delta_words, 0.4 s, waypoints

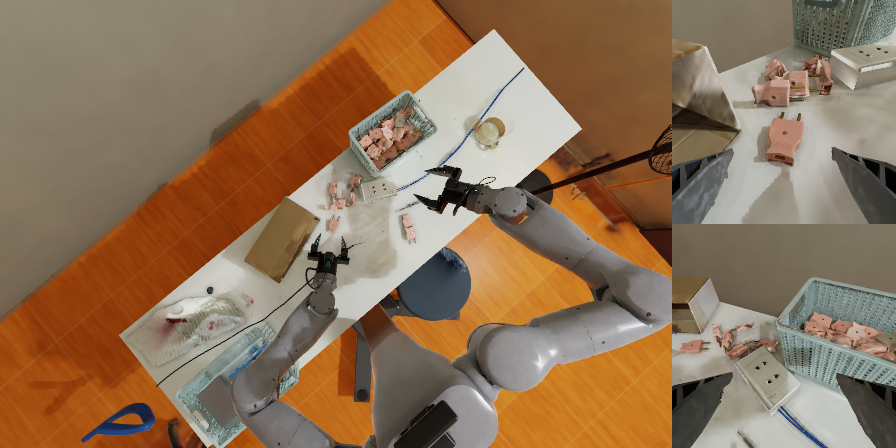R 276 926 178, -72 58 37, 47 2 88, 78. L -2 1096 15, 10 50 86, 99 0 -11, 74. Camera 1129, 1 100 6, 100 -1 0

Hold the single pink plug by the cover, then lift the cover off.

L left 1 down 11 away 9 cw 1 close 22
